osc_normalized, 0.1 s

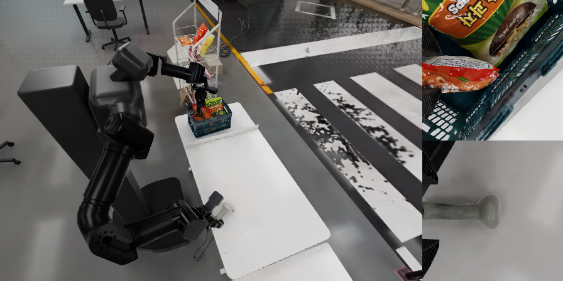R 241 -401 130, 42 22 -88, 46 -89 0, 64. L 421 350 155, -7 -22 -97, -73 -66 20, 38. Camera 103 -732 1139, 22 61 -76, 94 -34 0

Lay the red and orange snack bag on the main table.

[0.000, 0.000, 0.000, 0.000, 0.000, 0.000, -0.34, -0.003, 0.000, 0.060, 0.000, 0.000, 0.000, 0.31]
